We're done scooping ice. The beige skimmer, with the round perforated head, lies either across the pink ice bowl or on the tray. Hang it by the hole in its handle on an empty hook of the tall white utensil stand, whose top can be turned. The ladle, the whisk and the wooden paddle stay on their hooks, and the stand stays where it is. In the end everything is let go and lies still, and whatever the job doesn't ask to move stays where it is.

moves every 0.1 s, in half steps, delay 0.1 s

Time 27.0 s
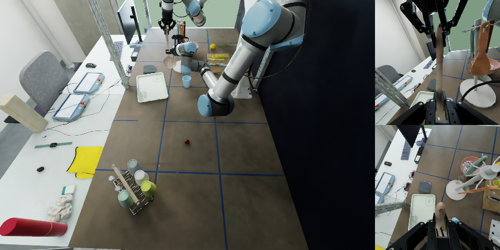C557 R457658564484598515596512525025 L459684543446548569584528547017

L500500500500500502520
L500500502500500500520
L500502502500500500514
L500504500
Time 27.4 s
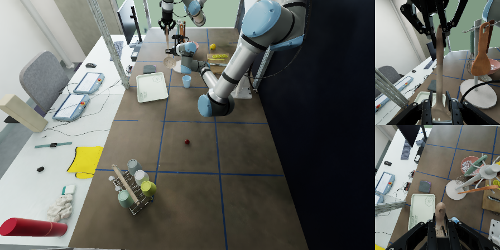C557 R457658564484598515596512525025 L459683543445547569584528547036

hold
hold
hold
hold
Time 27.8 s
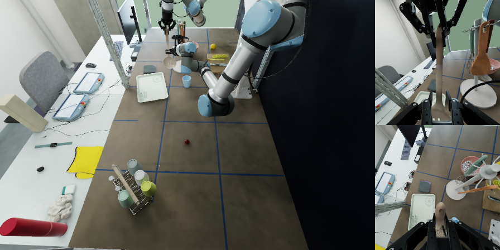C557 R457658564484598514596512525025 L459684543445548569584528547037

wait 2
L508492493500500500511
L513484485500500500511
L518478479500500500511
L522474472500500500511
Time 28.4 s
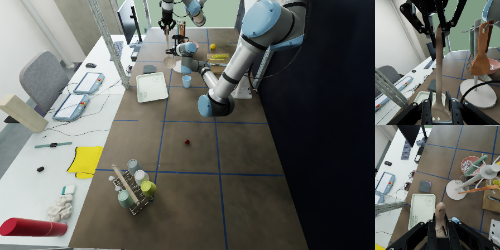C557 R457658564484598514596512525025 L459683543445547569584528547037

L520478474
L520476472500500500518
L518474471500500500518
L518470469500500500518
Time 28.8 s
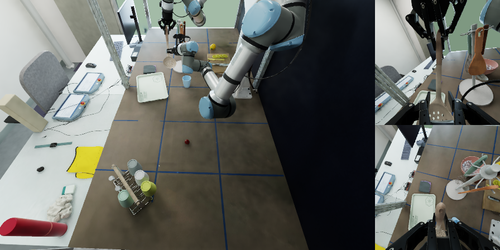C557 R457658564484598514596512525025 L461681540445547569584528547048

L517468467500500500518
L515466465500500500507
L515466463
L515466463
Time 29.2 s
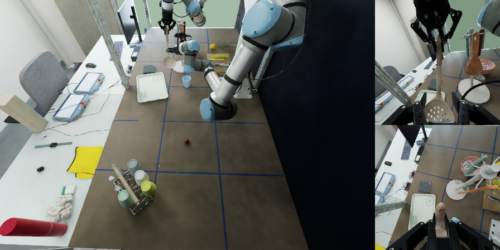C557 R457658564484598514596513525025 L464677536445548569584528547066

L513468465
L511468465500498500518
L509466465500498500517
L509466463500498500517
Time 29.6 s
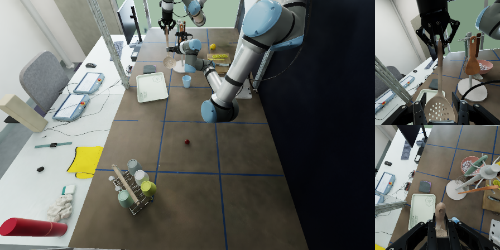C557 R457658564484598514596512525025 L466674533446548569584528547066

L507466465500500500517
L505468465500500500506
L505470467
L504472470
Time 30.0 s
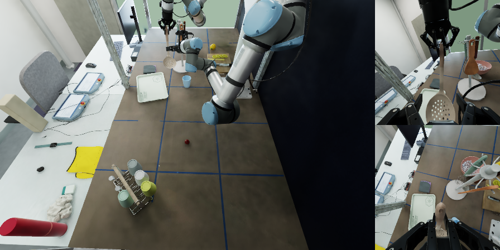C557 R457658564484598514596512525025 L467670528445548569584527547083

L504474474
L502478476
L502480478
L501484482
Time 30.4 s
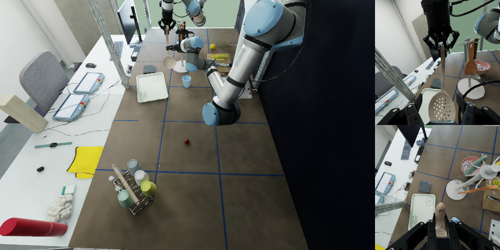C557 R457658564484598514596512525025 L468667525446548569584527547083

L501486484
L501486484
L501486484
L501486484
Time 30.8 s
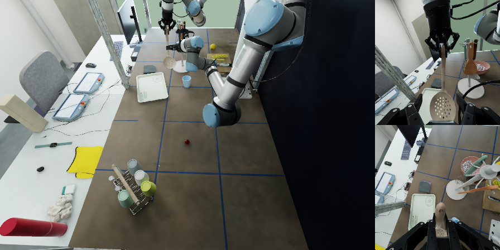C557 R457658564484598514596512525025 L468665524446548569584527547083

L499486486
L499488486
L499488488
L499490488
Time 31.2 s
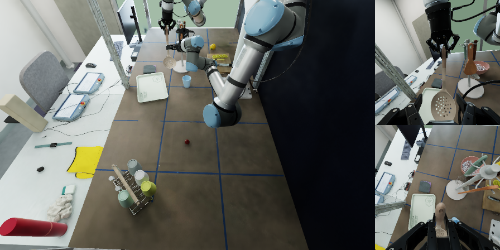C557 R457658564484598514596512525025 L468664522446548569584527547083

L499490490
L499490490
L499490490
L499492490
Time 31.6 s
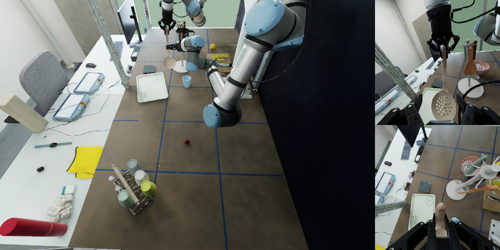C557 R457658564484598514596512525025 L469663521446548569584527547083

L499492490
L499492490
L499492490
L499492492
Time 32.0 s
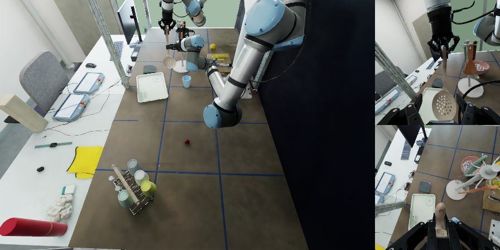C557 R457658564484598514596512525025 L469662520446548569584527547083

L499492492
L499492492
L499492492
L499494492
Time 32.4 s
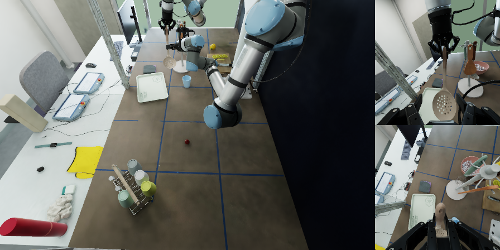C557 R457658564484598514596512525025 L469662520446548569584527547083

L498494494
L498496496
L498496496
L498496496
L498496496
hold
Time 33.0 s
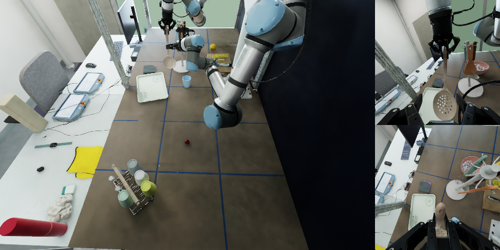C557 R457658564484598514596512525025 L469661519445548569584527547083

hold
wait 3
R503510508504510496490
R514532529517534487490
R535554557536568477490
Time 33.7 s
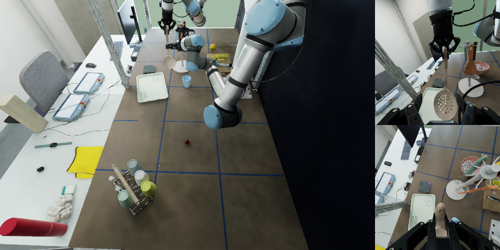C557 R457658565484598515596512524025 L469661519445548569584528547083

R561564582558596469490
R586556596576614468490
R598536595582612472490
R590516575573592478490
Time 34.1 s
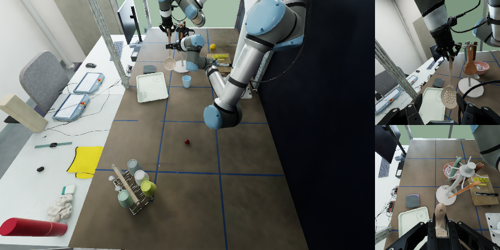C557 R462666574505593537599499490025 L469661519445548569584528547083

R568502549553562486490
R542498527534536493490
R523496512518518497490
R512498505508508499490
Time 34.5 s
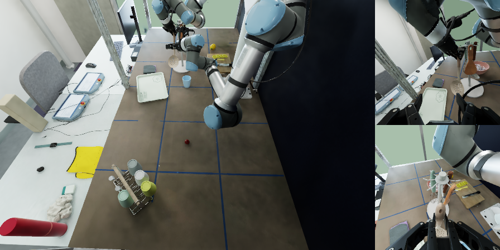C557 R471667581525580554592498460025 L469661519445548569584528547083

R506498502
R504498500
hold
hold
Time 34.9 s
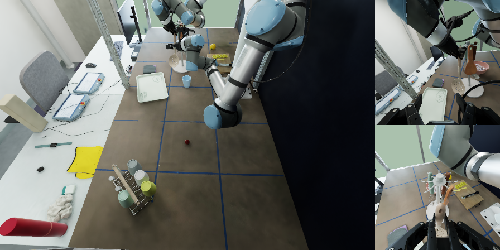C557 R472667582527579555590499457025 L469661519445548569584528547083

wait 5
R503502508500502500490
R505504514
R508506519500506500490
R510508525
R508506527
